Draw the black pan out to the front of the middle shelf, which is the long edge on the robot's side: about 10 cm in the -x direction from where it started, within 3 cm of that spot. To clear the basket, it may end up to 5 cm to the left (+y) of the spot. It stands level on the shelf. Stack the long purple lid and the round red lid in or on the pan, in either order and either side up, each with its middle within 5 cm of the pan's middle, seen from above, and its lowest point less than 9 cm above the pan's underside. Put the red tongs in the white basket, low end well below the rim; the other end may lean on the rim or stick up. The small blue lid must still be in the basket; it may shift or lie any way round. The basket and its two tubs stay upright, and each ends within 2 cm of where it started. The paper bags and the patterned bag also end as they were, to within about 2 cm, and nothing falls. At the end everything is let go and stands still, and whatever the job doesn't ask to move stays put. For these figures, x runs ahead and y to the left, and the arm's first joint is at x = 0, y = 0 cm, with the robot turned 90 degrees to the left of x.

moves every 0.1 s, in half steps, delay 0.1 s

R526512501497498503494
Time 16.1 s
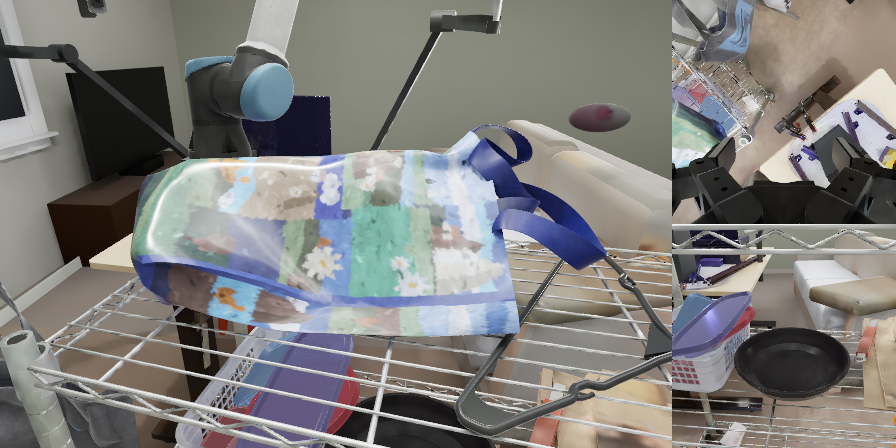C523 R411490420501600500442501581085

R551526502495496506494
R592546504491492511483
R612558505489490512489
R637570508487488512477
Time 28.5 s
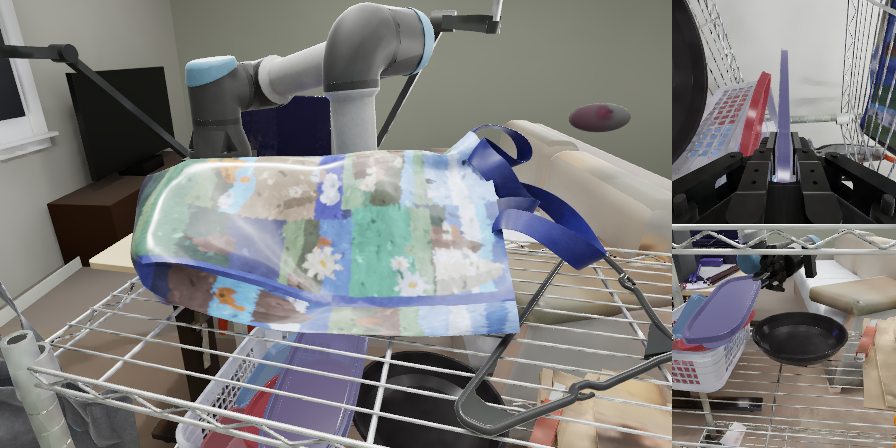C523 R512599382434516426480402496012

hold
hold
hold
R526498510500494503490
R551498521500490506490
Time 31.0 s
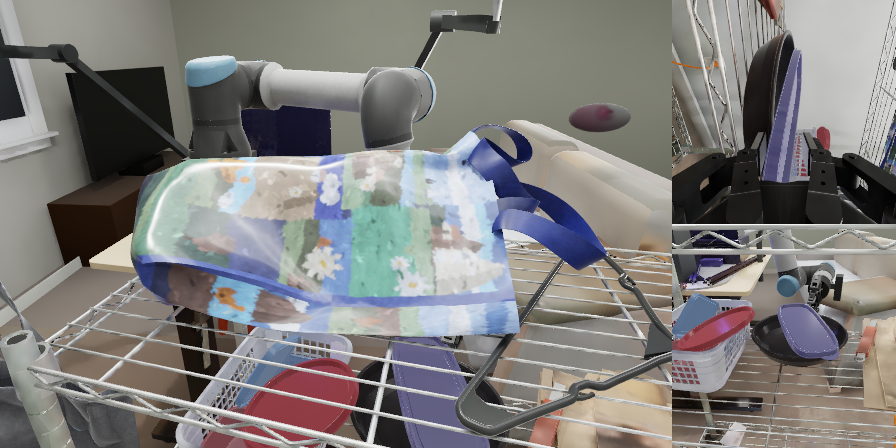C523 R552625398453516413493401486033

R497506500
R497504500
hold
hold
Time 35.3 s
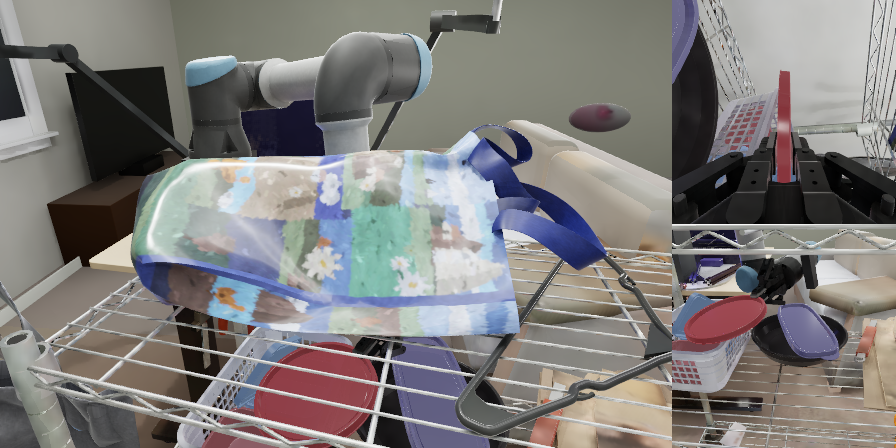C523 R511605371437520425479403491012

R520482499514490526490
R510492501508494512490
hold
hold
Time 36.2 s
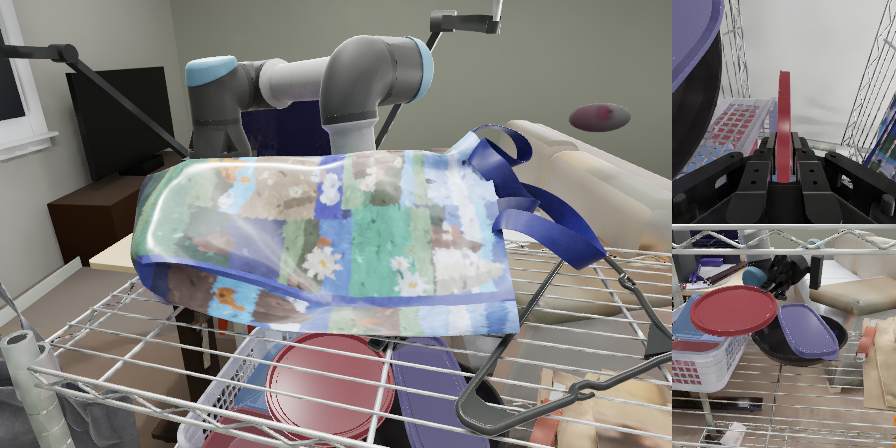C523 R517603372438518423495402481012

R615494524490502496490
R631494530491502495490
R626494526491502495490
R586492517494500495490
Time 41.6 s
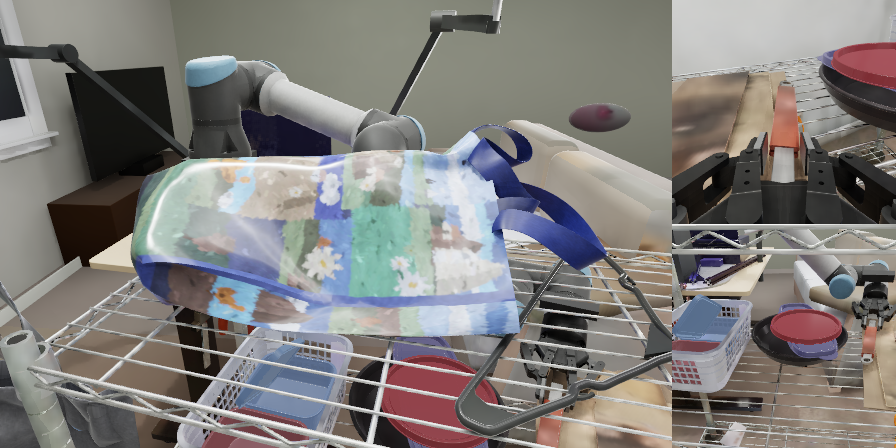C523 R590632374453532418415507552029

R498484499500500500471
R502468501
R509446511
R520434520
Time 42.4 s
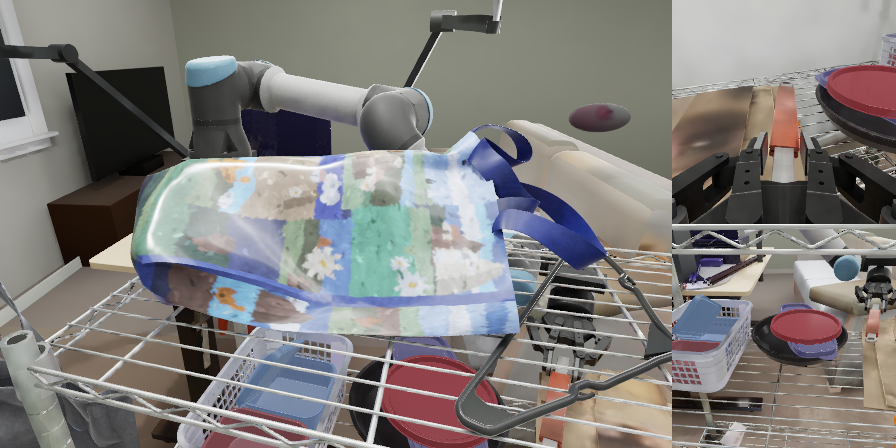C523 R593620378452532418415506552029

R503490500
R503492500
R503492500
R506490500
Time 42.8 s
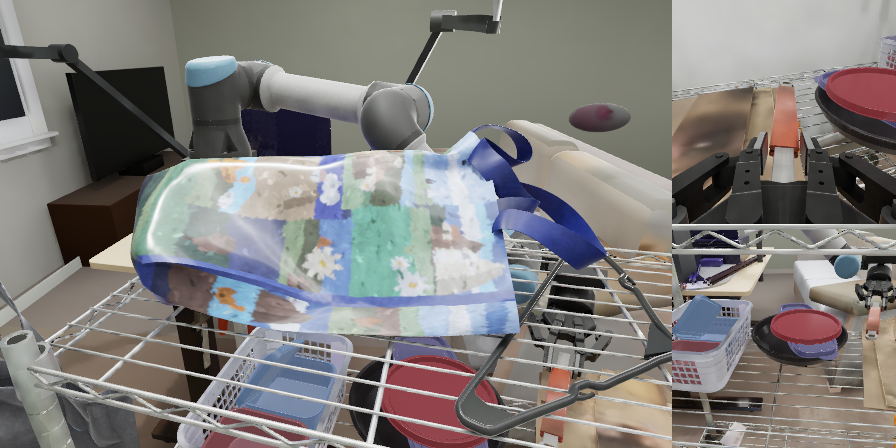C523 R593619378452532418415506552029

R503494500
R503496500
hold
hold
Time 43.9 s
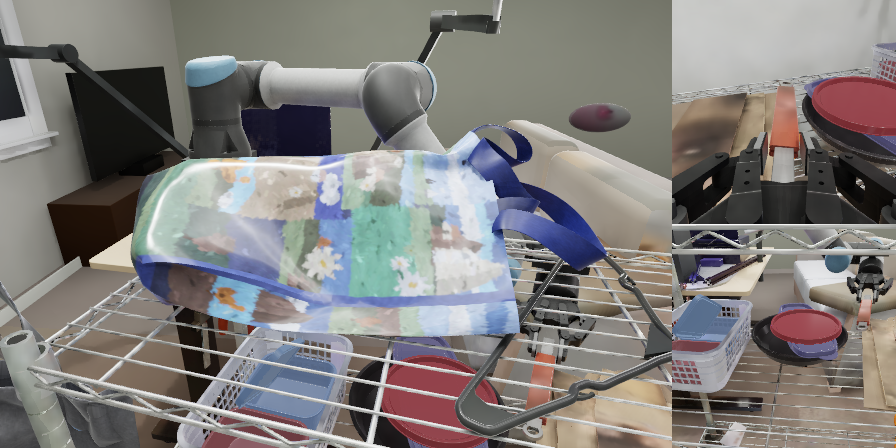C523 R585614383455533417414506550029

R389442557503490503490
R377454555505490504490
R371460550506490502490
R364472543504490501490
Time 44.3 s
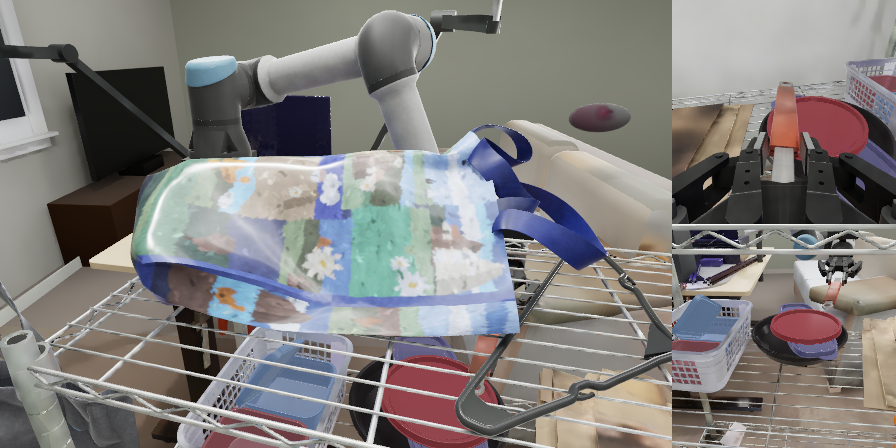C523 R561603395460535415410503544029

R361480538504490501490
R355490532506490502490
R353494531506490502490
R353496528506490502490
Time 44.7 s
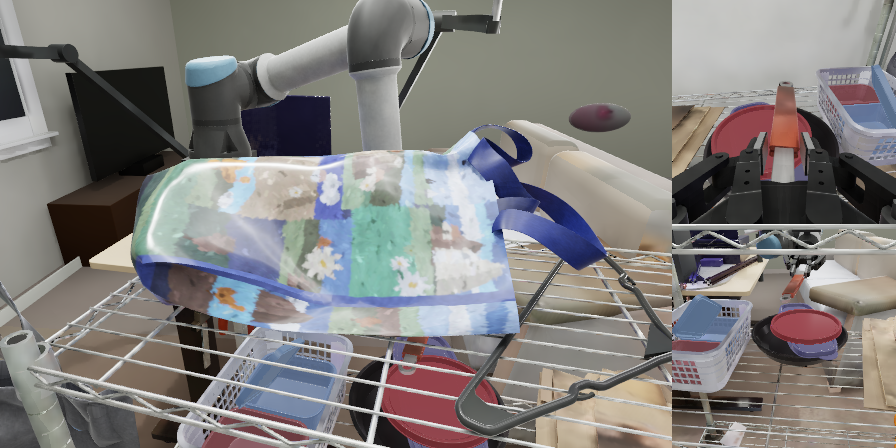C523 R539600401464537414408502539029

R355496529506490502490
R354502527510490501490
R359506525514490499490
R391514509529492494490
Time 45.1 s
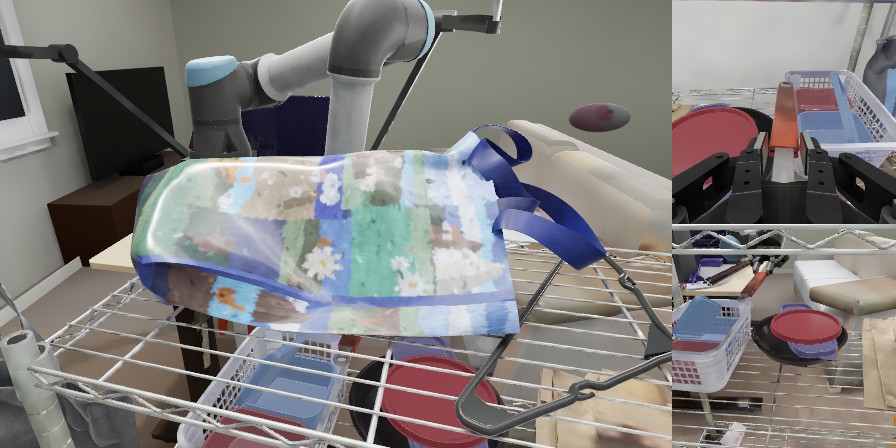C523 R514599406470541414405500533029

R422520495540494490490
R454522483547498486490
R466522481547500486490
R476518482543502487490
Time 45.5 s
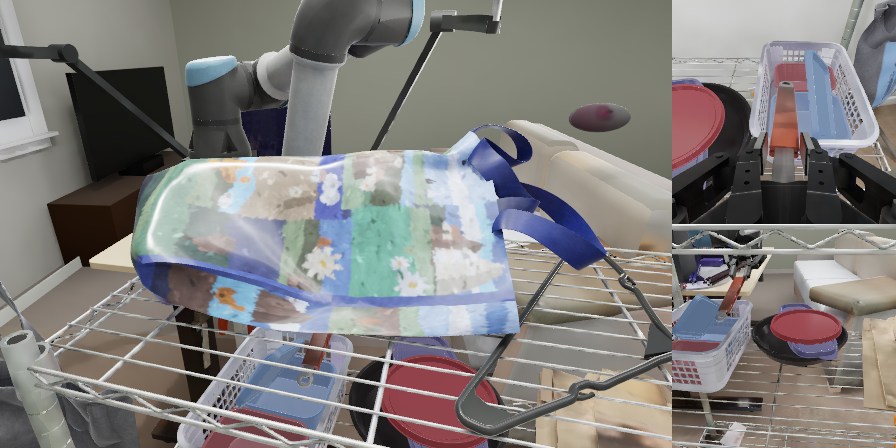C523 R500602405477562425404499529029

R479516484537500488490
R487508491521500492514
R493504496508500497505
R497502500502500501517
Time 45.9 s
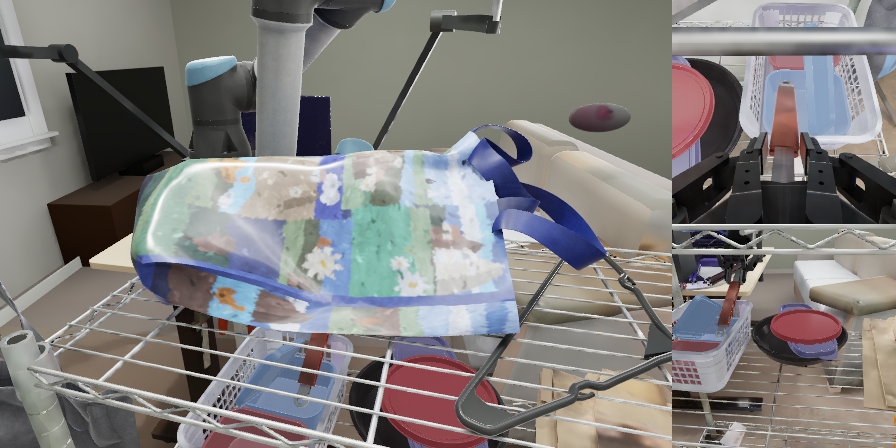C523 R498604402482577439404500529031

R496502502502500501512
R499502502502500501509
hold
hold
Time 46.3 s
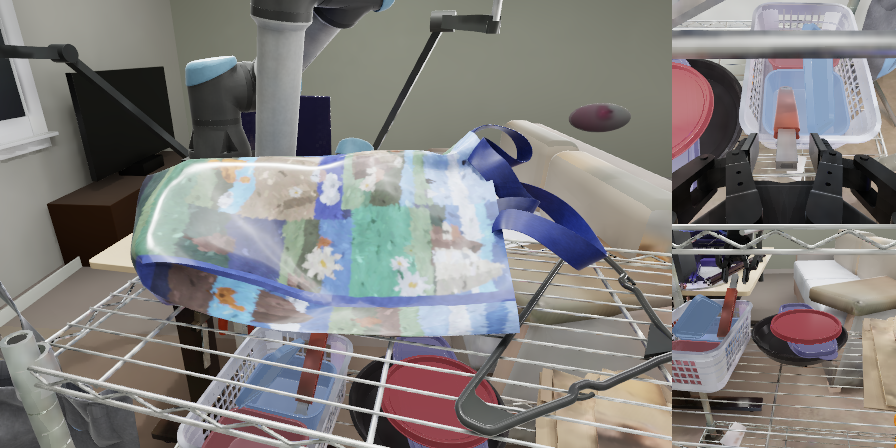C523 R497604402481577439404500529046

hold
hold
R502484515
R508466528
R514448547493500502500
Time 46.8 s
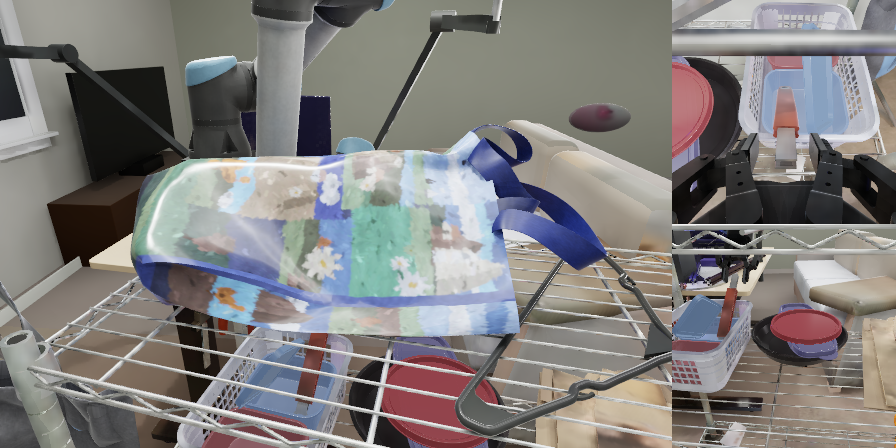C523 R498602404481577440404500529046

R519446554486500504500
R518456556479500506500
R516464549476502506500
R509482529483502504500
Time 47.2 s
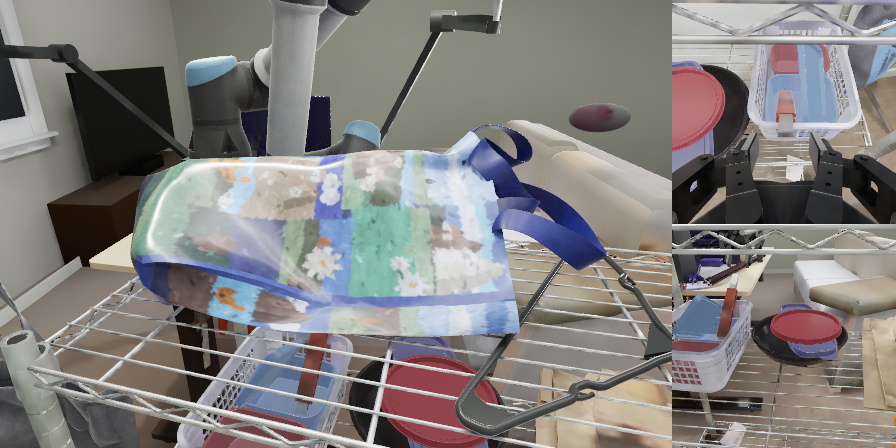C523 R501594413479571433404500530046

R504492514493500502500
hold
hold
hold
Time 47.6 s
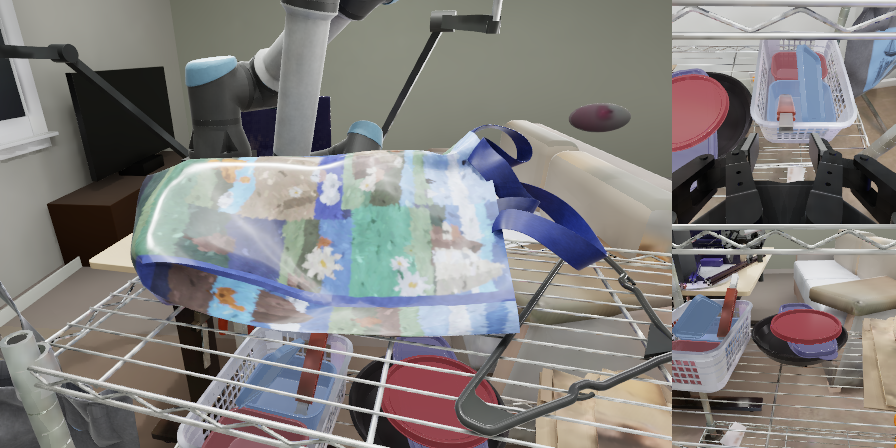C523 R501592415478568430404500530046

hold
hold
hold
hold
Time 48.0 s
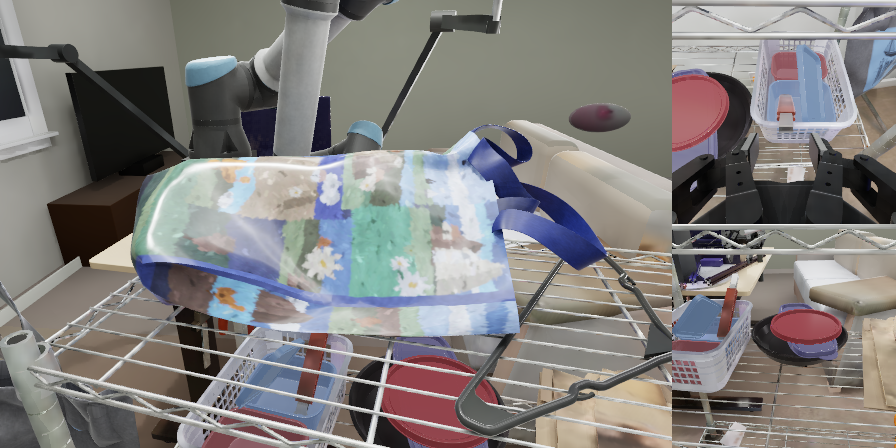C523 R501592415478568430404500530046

hold
hold
hold
hold
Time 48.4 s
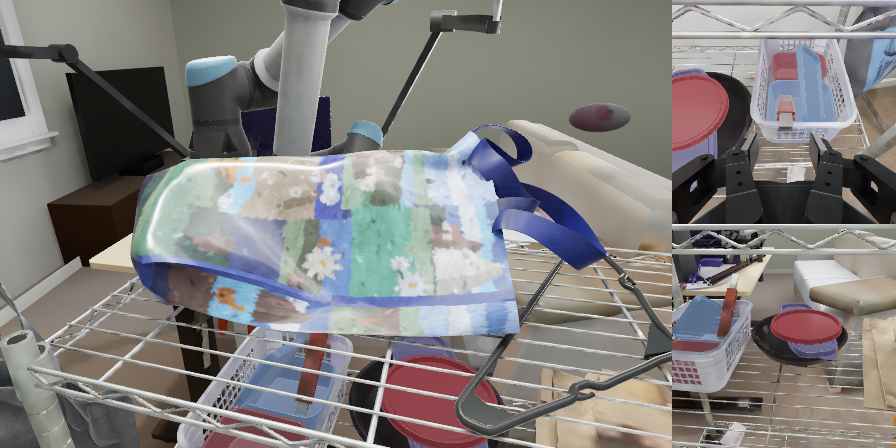C523 R501592415478568430404500530046

hold
hold
hold
hold
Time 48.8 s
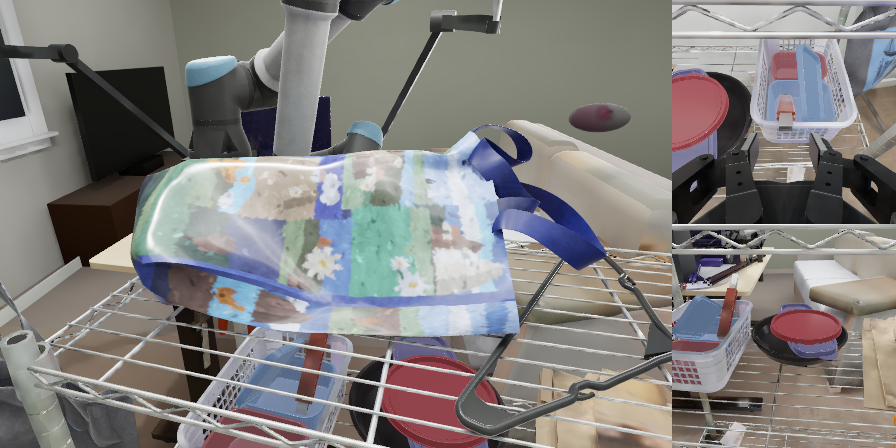C523 R501592415478568430404500530046

done
